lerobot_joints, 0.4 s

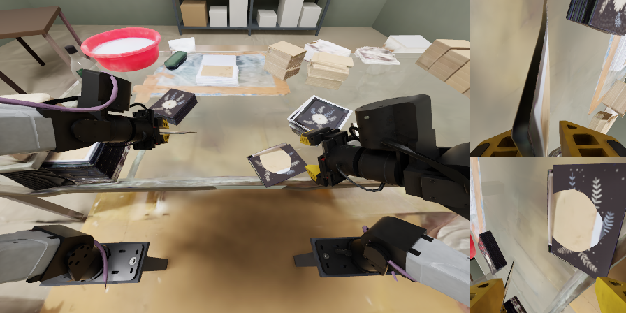R joints 28 40 27 -32 3 93, 216 -202 138, 65 29 -70, -64 -29 -71, 67. L joints -17 75 37 -8 4 -102, 329 198 112, 65 -27 -71, 74 -1 67, 16. Camera -18 -3 461, 58 -2 -81, -2 -100 1
{"right_j1.pos": 28.4, "right_j2.pos": 40.4, "right_j3.pos": 27.5, "right_j4.pos": -31.7, "right_j5.pos": 3.2, "right_j6.pos": 93.2, "right_grip.pos": 71, "left_j1.pos": -17.2, "left_j2.pos": 74.7, "left_j3.pos": 36.8, "left_j4.pos": -7.9, "left_j5.pos": 3.8, "left_j6.pos": -102.2, "left_grip.pos": 17}

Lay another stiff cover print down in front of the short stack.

{"right_j1.pos": 28.1, "right_j2.pos": 40.9, "right_j3.pos": 27.4, "right_j4.pos": -31.7, "right_j5.pos": 3.2, "right_j6.pos": 93.2, "right_grip.pos": 72, "left_j1.pos": -19.3, "left_j2.pos": 73.8, "left_j3.pos": 24.8, "left_j4.pos": 2.4, "left_j5.pos": 2.6, "left_j6.pos": -103.5, "left_grip.pos": 43}
